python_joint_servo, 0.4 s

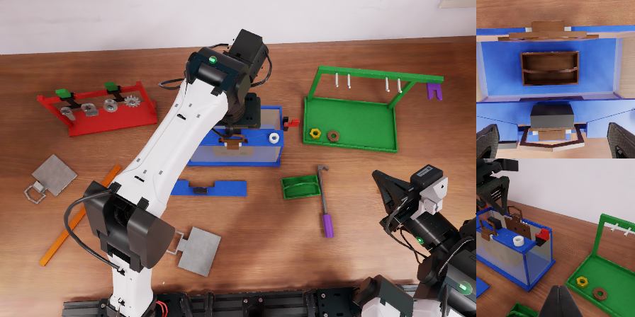R joints -39 33 29 -25 -66 -27, 231 -237 253, 85 48 -20, 50 -87 1, 0. L joints -32 121 122 -79 -4 -28, 392 29 190, 22 -5 -98, -5 -100 4, 72. Camera 72 27 797, 35 -1 -94, -4 -100 0
right.servo_j([-0.675, 0.568, 0.509, -0.437, -1.143, -0.475])
right.gripper.move(0.000)
left.servo_j([-0.566, 2.112, 2.126, -1.378, -0.077, -0.482])
left.gripper.move(0.072)

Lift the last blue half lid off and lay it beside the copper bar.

left.servo_j([-0.562, 2.174, 2.131, -1.388, -0.072, -0.469])
